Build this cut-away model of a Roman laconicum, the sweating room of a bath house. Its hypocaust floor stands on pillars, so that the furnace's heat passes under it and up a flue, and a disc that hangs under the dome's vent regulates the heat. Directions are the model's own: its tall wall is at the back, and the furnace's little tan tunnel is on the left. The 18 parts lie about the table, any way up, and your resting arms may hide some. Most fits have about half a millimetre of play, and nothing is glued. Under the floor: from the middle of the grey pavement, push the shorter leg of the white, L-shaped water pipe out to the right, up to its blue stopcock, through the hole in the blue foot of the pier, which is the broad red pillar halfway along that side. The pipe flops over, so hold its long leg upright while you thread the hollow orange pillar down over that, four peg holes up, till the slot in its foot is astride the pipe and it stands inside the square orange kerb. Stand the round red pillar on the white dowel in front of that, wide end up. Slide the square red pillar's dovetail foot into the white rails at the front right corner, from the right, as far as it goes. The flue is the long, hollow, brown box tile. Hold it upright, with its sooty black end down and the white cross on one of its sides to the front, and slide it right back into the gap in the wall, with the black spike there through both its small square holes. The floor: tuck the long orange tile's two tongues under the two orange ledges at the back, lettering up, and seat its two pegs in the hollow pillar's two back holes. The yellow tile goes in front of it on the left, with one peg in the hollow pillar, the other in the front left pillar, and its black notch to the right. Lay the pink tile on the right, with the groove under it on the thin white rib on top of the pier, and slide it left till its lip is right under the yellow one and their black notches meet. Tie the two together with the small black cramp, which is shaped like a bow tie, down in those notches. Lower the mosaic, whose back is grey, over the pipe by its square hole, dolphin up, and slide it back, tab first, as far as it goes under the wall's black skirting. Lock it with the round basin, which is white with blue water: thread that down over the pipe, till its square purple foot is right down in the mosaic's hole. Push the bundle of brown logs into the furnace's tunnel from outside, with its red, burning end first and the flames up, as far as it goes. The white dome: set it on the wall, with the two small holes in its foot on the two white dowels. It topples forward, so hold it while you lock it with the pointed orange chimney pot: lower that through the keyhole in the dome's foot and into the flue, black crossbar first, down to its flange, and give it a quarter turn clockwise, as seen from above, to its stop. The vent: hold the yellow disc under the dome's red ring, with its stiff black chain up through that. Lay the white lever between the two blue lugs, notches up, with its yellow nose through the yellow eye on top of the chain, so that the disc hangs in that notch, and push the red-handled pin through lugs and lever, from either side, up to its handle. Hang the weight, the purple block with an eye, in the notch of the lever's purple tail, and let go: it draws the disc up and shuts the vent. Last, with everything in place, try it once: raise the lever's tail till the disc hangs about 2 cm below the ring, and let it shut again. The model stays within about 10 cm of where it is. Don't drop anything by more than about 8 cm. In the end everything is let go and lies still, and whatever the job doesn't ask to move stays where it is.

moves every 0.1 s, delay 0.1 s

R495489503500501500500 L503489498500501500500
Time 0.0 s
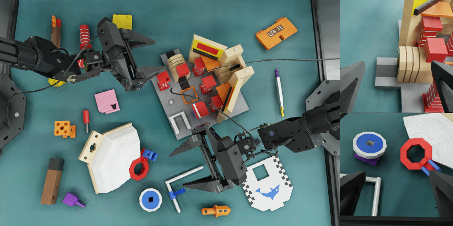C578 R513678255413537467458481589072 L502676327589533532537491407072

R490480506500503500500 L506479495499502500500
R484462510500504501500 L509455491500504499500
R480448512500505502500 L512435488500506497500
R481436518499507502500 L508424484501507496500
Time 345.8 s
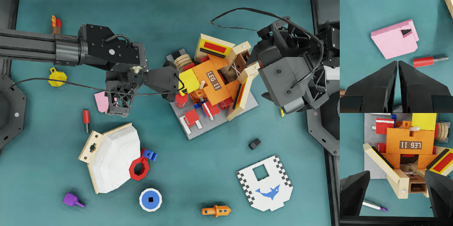C578 R549637297460592502451477584061 L477680302470595496484491402000

R502505499 L533474501497537488500
R502504499 L533476500498537489500
R502505499 L533478499499537489500
R503505499 L533479498499538490500
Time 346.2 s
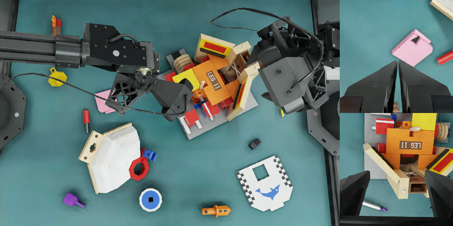C578 R549637297460591502451477584061 L487673302482598503440491421000

R503505500 L533481497500538491500
R502504499 L532482497501538491500
R503504500 L532484496502537492500
R502503499 L532483496503537492500
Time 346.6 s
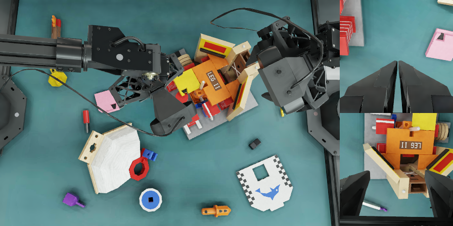C578 R549637297460591502451477584061 L497668301494599509409498459000

R502504499 L532483495504538493500
R502505499 L531484494505538493500
R502504499 L531484493505538493500
R503504500 L531485492506537494500
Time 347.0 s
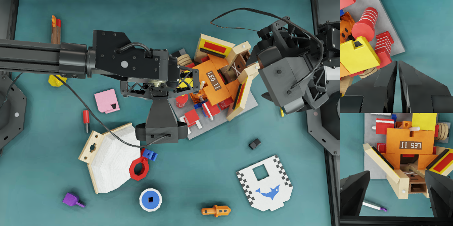C578 R549637297460591502451477584061 L507663299506599514400505507000

R503505499 L531486492507537494500
R503505499 L531487491508537494500
R502504499 L530488491509537494500
R503505500 L530491489509536495500
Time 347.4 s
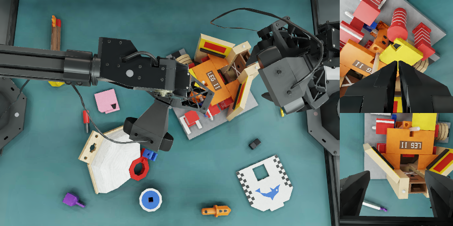C578 R549637297460591502451477584061 L516660296518597517416507553000

R502504499 L529493489510535495500
R502504499 L527502490510532495500
R503504500 L526509490509529495500
R503505500 L520515493506520497500
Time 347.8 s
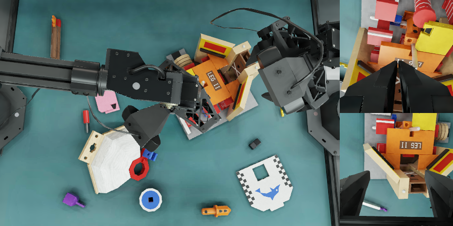C578 R549637297460591502451477584061 L525661292530594518445502583000

R502504499 L513519496504513498500
R503504500 L507521500502506499500
R503504500 L505520500
R503505500 L503513500
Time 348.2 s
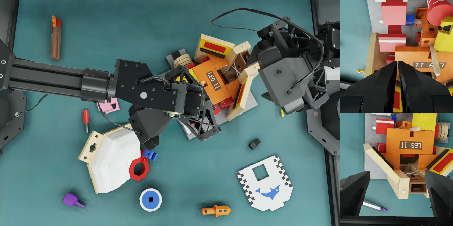C578 R549637297460591502451477584061 L528668291533593517454500589000

R503504499 L502505501
R502505499
R503505500
R502505499
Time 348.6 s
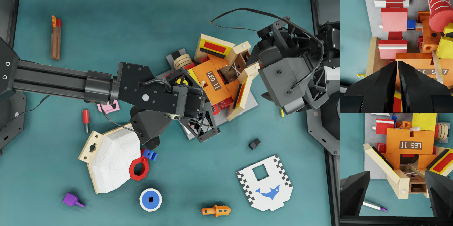C578 R549637297460591502451477584061 L528670291533593517455500589000

R502505500
R503504500
R502504499
R502504499
R503505500
R502505499
R503504500
R502505500
R503505500
R502504499
R503505499
R503504500
R503505500
R502504499
R502505500
R503504500
R502504499
R503505500
R503505499
R503505499
R502504499 L500490499
R502505500 L500480500
R503504500 L499471499499498500500
R503505500 L498467499498497499500
R503504500 L493464491494488498540
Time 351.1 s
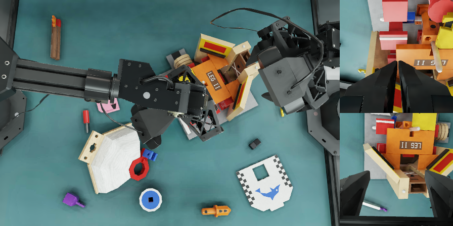C578 R549637297460591502451477584061 L528664291531593517454499589000

R502505500 L488461485489478496540
R502505499 L483463477485471495540
R503504500 L481468471483468495529
R503504500 L478472469483467497516
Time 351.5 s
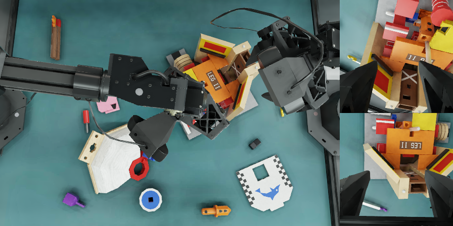C578 R549637297460591502451477584061 L524655286529595514427513567054

R502505500 L477472470483467497506
R502505500 L476474473484468498500
R502504499 L475474474485469499500
R503505500 L477481479488474500500
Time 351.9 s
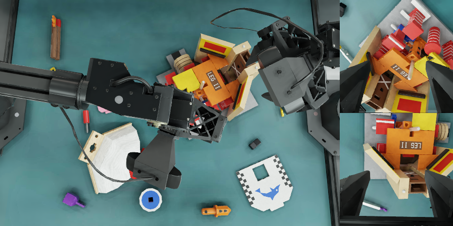C578 R549637297460591502451477584061 L518647278527596508407524526060

R502503500 L481485482490480501500
R502504500 L487490489494489500500
R503505500 L492493494497496500500
R503504500 L495495496
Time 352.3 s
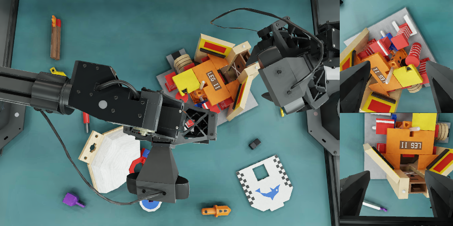C578 R549637297460591502451477584061 L514645274525597505403524508060

R502504499 L495494497
R502504499 L496495497
R503504500 L496495497
R503504500 L496495496
R502505500 L496495496
R502503500 L496495497
R503505499 L496495497
R503505499 L496495497
R503505500 L496494497
R502505499 L496495496
R503504500 L496495496
R503504500 L495495496
R502505500 L496496497
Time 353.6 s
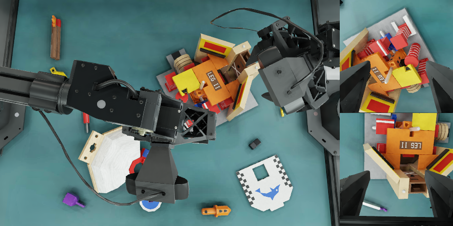C578 R549637297460591502451477584061 L513644274525597505403525508060

R502505500 L497497498
R503504500 L497499497
R502504499 L497498497
R502505499 L497497498
R503505500 L497499498
R503505500 L497497498
R502505500 L498497498
R502505499 L497497498
R502505499 L497497498
R503504500 L493506506497491502511
R503504500 L489514513496481505511
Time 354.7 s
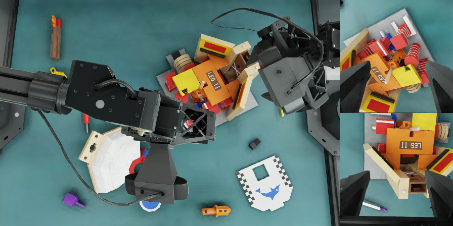C578 R549637297460591502451477584061 L513645274524597505403524505064

R502505500 L485522522494471508506
R503504499 L482527530494464510500
R503504500 L479530533494462512500
R503504500 L477532531495462512500
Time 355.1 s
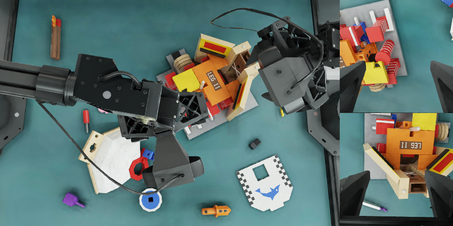C578 R549637297460591502451477584061 L507653281512599505407513465070

R502505499 L475533529496462513500
R502505500 L474533526497462513500
R503504500 L472533525498462514500
R503504500 L470532523499462514500
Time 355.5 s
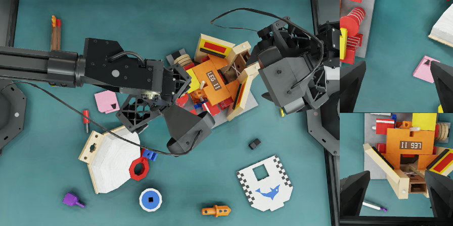C578 R549637297460591502451477584061 L499662291497600504434501425070

R502505500 L468531523500462514500
R502505500 L467530522500462515500
R502505499 L466528519501462515500
R503504500 L465527519502462515500
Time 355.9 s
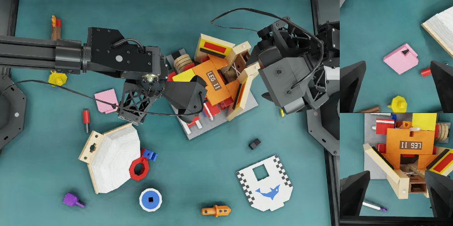C578 R549637297460591502451477584061 L489670298481598499477495403070

R502504499 L465525516503464515500
R502505500 L465524514503465516500
R503504500 L469524510502473513500
R502505500 L473525506502480511500
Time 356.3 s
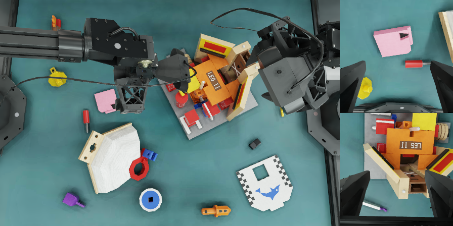C578 R549637297460591502451477584061 L478677302468594492520499402070

R502505499 L479525502501488507500
R503504500 L484524501500494505500
R502505500 L489518500500497503500
R502505500 L492512501500498503500
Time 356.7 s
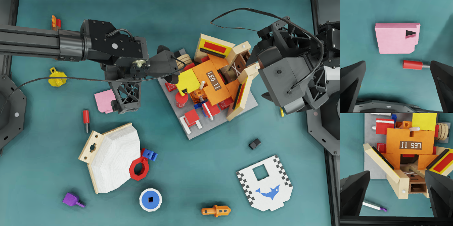C578 R549637297460591502451477584061 L473683302465593490529501404070

R502505499 L494508502500498503500
R503504500 L495506501499499503500
R503504500 L494506502500499503500
R502505500 L494505501
R502505499 L495505502
R503505500 L495505502
R502505500 L494506502
R502505499 L495505502
R503504499 L494506502
R502505500 L495505502
R502504499 L495505502
R503504500 L494505502500499503500
R503505499 L495505501
R502505500 L495505501
R503504500 L494506502500499503500
R503505500 L495505502
R502505499 L495505501
R502505499 L495505502
R503504500 L495505502
R502505499 L495504502
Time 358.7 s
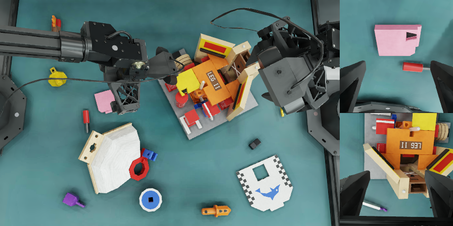C578 R549637297460591502451477584061 L473684302464593490529501404070

R503504500 L497503502
R503504500 L499501501
R502505499
R503504500
R503504500
R503504500 L496510499
R502505499 L493517498499499501500
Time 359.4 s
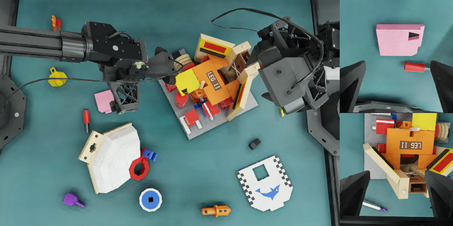C578 R549637297460591502451477584061 L472685303463592490530501405070

R502505500 L494515498
R502505500 L494513498
R503504500 L494513498
R503504500 L494513498
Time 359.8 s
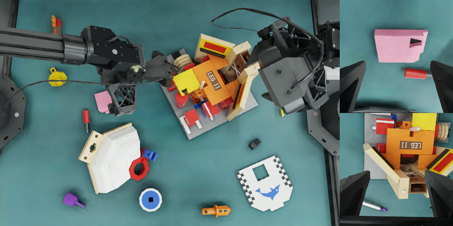C578 R549637297460591502451477584061 L469690302462592489530501405070

R503504499 L495511498
R503504500 L497509498
R503504500 L497509498
R503504500 L496509498
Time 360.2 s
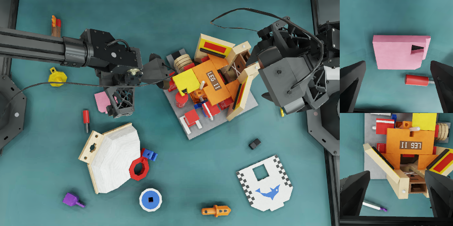C578 R549637297460591502451477584061 L468694302462592489531501405070

R502504499 L496507498
R502505500 L496507498
R503504500 L497506497
R502505500 L498505498
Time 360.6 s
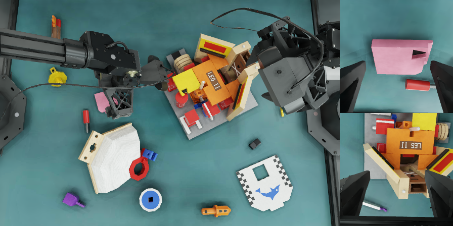C578 R549637297460591502451477584061 L467696302463592489531501405070

R502505499 L499502499
R503504500 L499501499
R503504500 L499502499
R502505500
R502505499 L500501498
R502504500 L499501498
R502505499 L499501499
R502504499
R502505500 L499501499
R503504500 L499501498
R503504500 L499501499
R503505500
R502505500
R503504500
R502505500
R503505500
R502504499
R502505499
R502505500
R503504500
R502505500
R502505500
R503504500
R502505499
R503505500 L500500500500500500460
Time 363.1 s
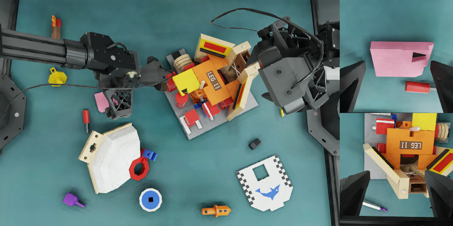C578 R549637297460591502451477584061 L467696302462592489531501405070

R503504500 L500500500500500500460
R502505500 L499500499500500500460
R502505499 L500500499500500500460
R502505499 L500500500500500500460
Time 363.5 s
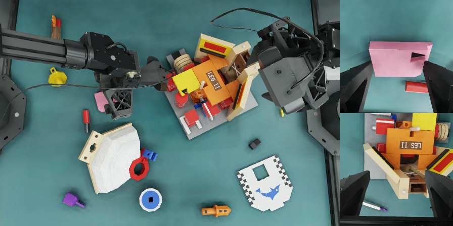C578 R549637297460591502451477584061 L467696302462592489531501405053

R502505500 L500500500500501500460
R503504500 L500490500
R502504499 L500479500
R502505499 L504470500499504498490
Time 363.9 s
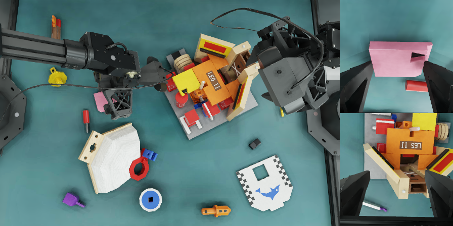C578 R549637297460591502451477584061 L466695301460591488531501405053

R502505500 L511462502499508495490
R502505500 L522461503497519490490
R502504499 L529463503495529487490
R503504500 L533468501495535486490
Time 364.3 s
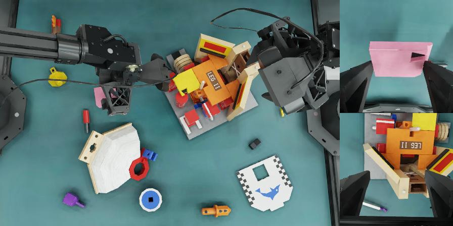C578 R549637297460592502451477584061 L471685303464593491510494401053

R502504500 L534471500496537486490
R502503500 L535473500497538487490
R502503500 L535473499497538487490
R501503499 L535474498498537487490
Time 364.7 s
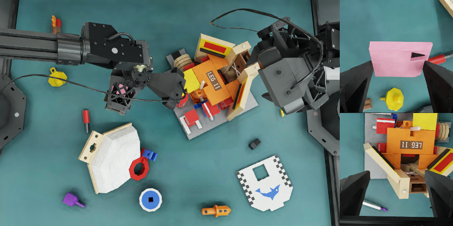C578 R549637297460592502451477584061 L481678303475597499462489408053

R502503499 L534476497499537488490
R502503500 L534477496500538489490
R502503500 L534477496501538489490
R501503500 L534479495502538490490
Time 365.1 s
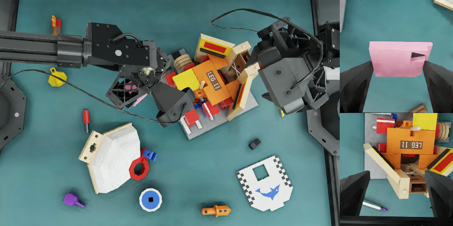C578 R549637297460592502451477584061 L491672303487599506423493437053

R502503500 L534479494502538491490
R502502500 L534480493503538492490
R502503499 L534480492504538491490
R502503500 L533480491505538492490
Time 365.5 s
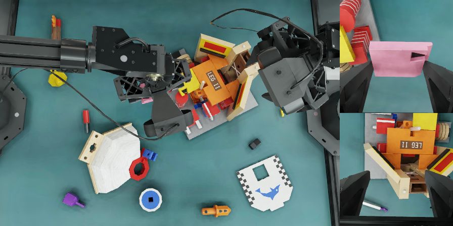C578 R549637297460592502451477584061 L501667301498599511402501481053

R502503499 L533480491505538492490
R502503499 L533480489506538492490
R502502500 L533481489507537492490
R502503500 L532483488509537493490
